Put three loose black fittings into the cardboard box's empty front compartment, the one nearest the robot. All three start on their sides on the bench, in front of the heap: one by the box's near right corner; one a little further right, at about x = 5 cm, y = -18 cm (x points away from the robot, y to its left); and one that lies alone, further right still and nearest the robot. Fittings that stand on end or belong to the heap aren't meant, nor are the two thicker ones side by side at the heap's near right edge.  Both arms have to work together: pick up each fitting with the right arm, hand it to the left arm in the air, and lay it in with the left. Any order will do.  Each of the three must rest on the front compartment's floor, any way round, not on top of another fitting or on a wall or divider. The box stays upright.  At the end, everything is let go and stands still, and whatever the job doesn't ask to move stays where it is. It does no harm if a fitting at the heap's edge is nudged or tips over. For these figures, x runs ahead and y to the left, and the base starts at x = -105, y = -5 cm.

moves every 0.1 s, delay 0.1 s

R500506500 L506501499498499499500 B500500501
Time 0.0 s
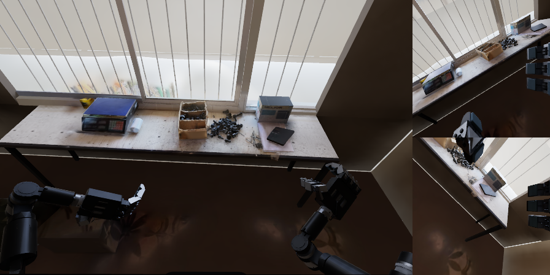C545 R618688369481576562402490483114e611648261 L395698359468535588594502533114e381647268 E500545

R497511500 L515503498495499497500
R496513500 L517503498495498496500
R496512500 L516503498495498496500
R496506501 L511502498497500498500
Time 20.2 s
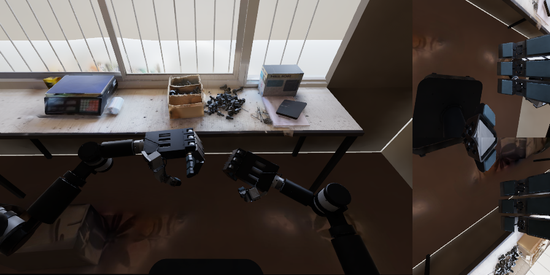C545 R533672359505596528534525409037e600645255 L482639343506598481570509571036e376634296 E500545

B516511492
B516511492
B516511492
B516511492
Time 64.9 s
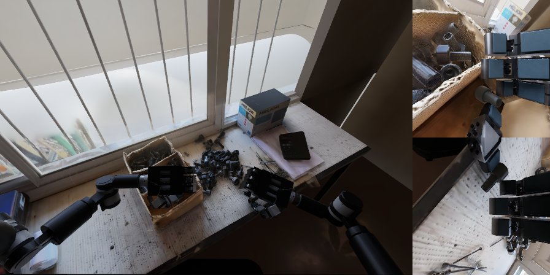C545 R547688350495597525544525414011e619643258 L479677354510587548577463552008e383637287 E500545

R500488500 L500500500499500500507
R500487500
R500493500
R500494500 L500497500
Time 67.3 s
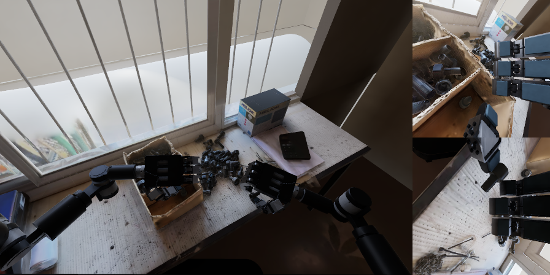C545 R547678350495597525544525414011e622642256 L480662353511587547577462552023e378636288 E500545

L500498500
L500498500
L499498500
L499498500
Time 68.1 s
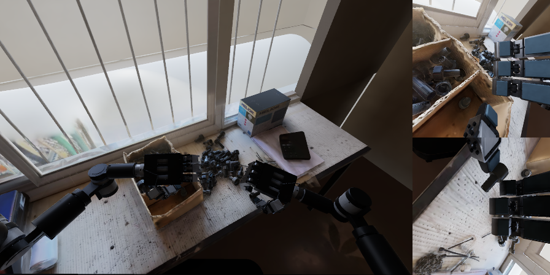C545 R547678350495597525544525414011e622642256 L480660353511587547577462552023e378635289 E500545

L500499500
L500498500
L500498500
hold
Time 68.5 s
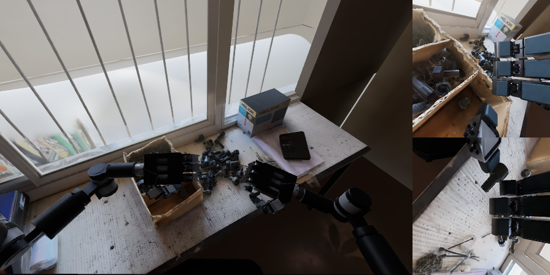C545 R547678350495597525544525414011e622642256 L480660353511587547577462552023e377635289 E500545

hold
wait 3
R496497501504496494500 L503496501495497498500
R492493502508492488500 L507491502489495495500
R491492503510491487500 L509490503488494494500
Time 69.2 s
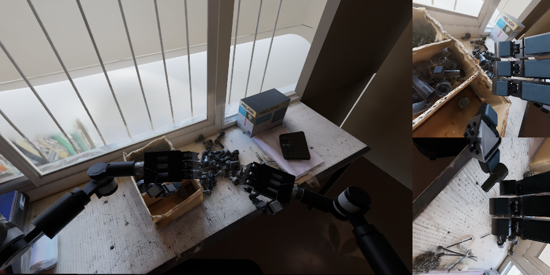C545 R547679349498596526547524415011e622642256 L480659354510589545576464555023e377635289 E500545

R493493504510492487500 L510490501487494494500
R496496503505496492500 L505495501493496497500
R496496503506495492500 L505494501493496497500
R493493503509492489500 L508492501488495495500
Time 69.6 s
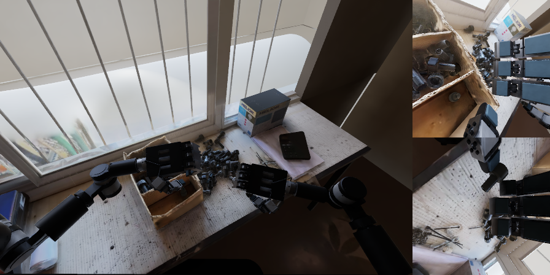C545 R543675350511591540561525425011e624642263 L484655355514595529568469567023e380637287 E500545

R491492503510492487500 L509490502488494495510
R492492504510492487500 L509490502488494495510
R496495503505495493500 L505495501493496497500
R495496503505495492500 L505495501493496497500
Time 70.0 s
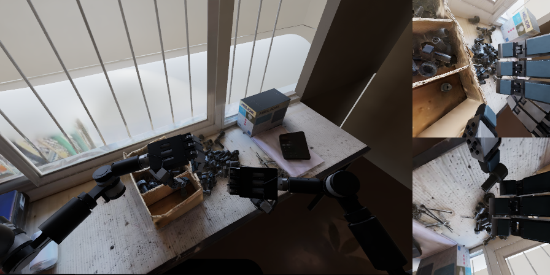C545 R539672351521583553573522436011e623642269 L487651355519597514560477577033e383638286 E500545

R492494503509493488500 L508492501488495495500
R495495503506495493500 L505494502493496497500
R495495502506495493500 L505495502494496497500
R493493502508493489500 L508492501489495495500
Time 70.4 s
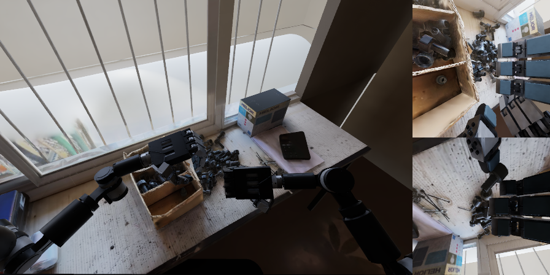C545 R537670352526574562581518444011e622641274 L490648356524597503554484583033e385639284 E500545

R492491504509492487500 L509490501487494494500
R491491504510491487500 L509490502487493494500
R491492504510491487500 L509491502487493495500
R491492504510492487500 L509491502488494495500
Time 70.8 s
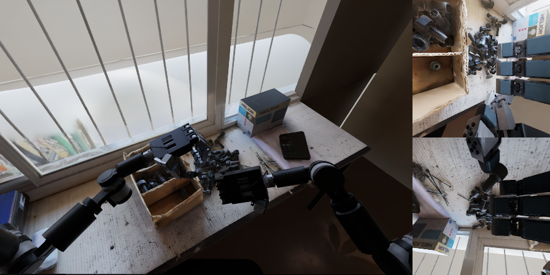C545 R534667353531559574590508457011e618640282 L493643357533594487544497590033e387640282 E500545

R491491502510492488500 L508491502488494495500
R491491499509492488500 L509491501487494494500
R495495499505496493500 L505495501493496497500
R494495500505496493500 L505495501493496497500
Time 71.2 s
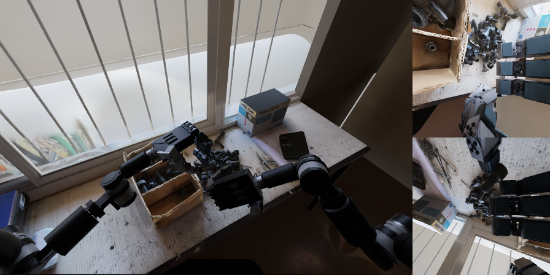C545 R530664353531544584595497467011e612638289 L497639357542587474537510592033e389640280 E500545

R492494499507493490500 L508492502489495495500
R494495499505495494500 L504496502493497497500
R495495498505496494500 L505495501494497498500
R493493495507494490500 L508492501489495496500
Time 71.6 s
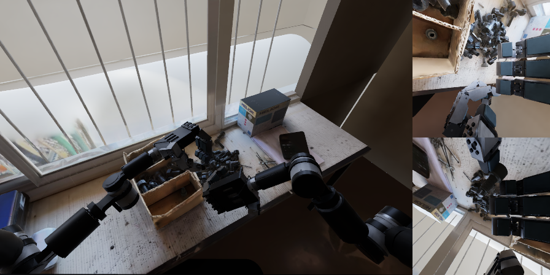C545 R528662353529534590596488474011e607637292 L500637357548581466533520592033e390640280 E500545

R491491494508493489500 L509495500491495496500
R491492494508493490500 L510499499494496498500
R494495496504496495500 L506499499497499499500
R494495496504496494500 L506499500497498498500
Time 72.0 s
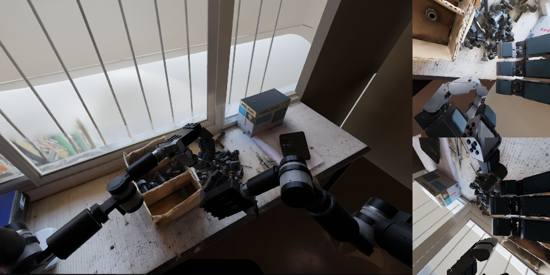C545 R525659350524520595595477481011e601635296 L503636357554574459528529591033e391640281 E500545

R492493494507494491500 L509498499494497497500e507501498
R491492492508493490500 L511502497496498498500
R492493493507494490500 L510505497
R494495496504496494500 L507503497
